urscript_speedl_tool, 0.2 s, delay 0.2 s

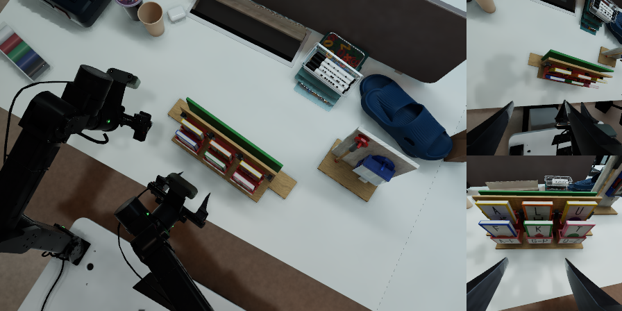R -102 998 124, 52 49 70, 80 -1 -59, 87. L -229 864 263, 36 90 25, 89 -24 -39, 82. Camera 1126, 0 98 20, 100 0 0

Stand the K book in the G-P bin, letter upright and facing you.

speedl(in_tool([-0.004, -0.001, 0.002, -0.01, 0.00, -0.01]), a=5) # right
rq_move(0) # right
speedl(in_tool([0.000, 0.000, 0.000, 0.00, 0.00, 0.00]), a=5) # left
rq_move(15) # left
